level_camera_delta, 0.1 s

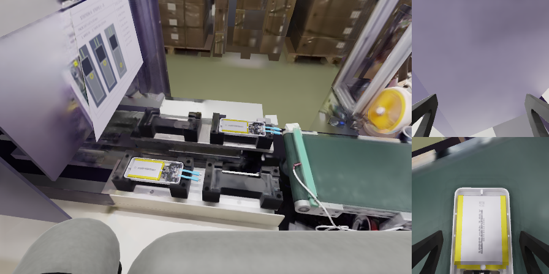R 640 458 314, 36 77 53, 84 -1 -54, 80. L -404 173 99, -25 32 91, -3 94 -34, 89. Base. Camera 676, 1 72 69, 100 -1 0

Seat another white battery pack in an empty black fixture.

R501512499500500500499 L500500500
